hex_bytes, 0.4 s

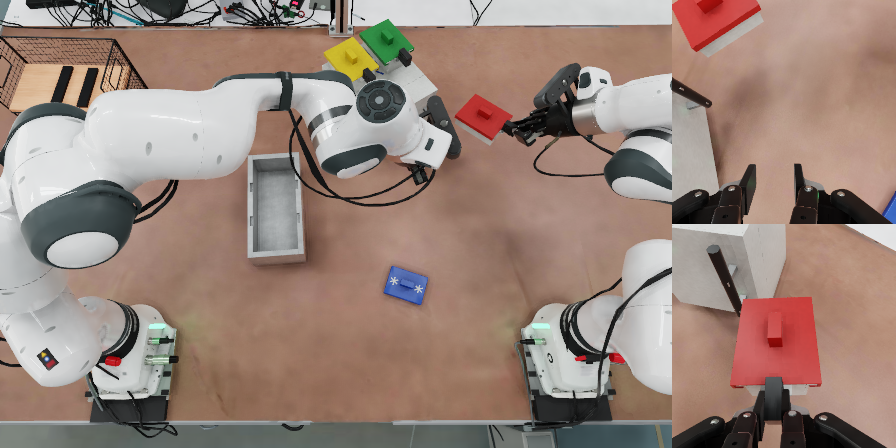R 430 837 554, -42 82 38, 67 0 74, 17. L 181 810 440, 34 92 19, 30 9 -95, 36. Camera 1044, 0 94 34, 100 0 0

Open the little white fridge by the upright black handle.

800800800800800800FF897058973C8A292363899C
